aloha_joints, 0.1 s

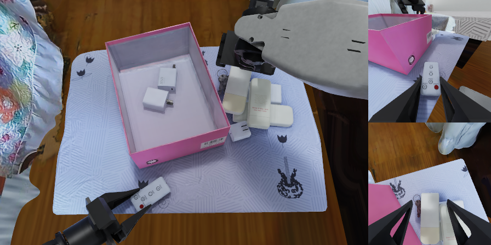R joints -41 -34 74 70 -107 -9 -54, 657 -213 81, 46 -20 -87, -40 -92 0, 74. L joints -5 33 -41 -79 14 -17 25, 388 62 26, 44 -82 -36, -88 -47 0, 38. Torso joints -163. Base. Camera 320 -25 551, 39 -5 -92, -16 -99 -1
[-0.093, 0.580, -0.712, -1.384, 0.249, -0.289, 0.434, 0.43, -0.722, -0.586, 1.296, 1.220, -1.860, -0.155, -0.942, 0.82, -0.163, 0.000, 0.000, 0.000]

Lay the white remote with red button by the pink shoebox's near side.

[-0.089, 0.572, -0.715, -1.361, 0.249, -0.306, 0.444, 0.00, -0.730, -0.585, 1.296, 1.206, -1.859, -0.153, -0.944, 0.83, -0.163, 0.000, 0.000, 0.000]
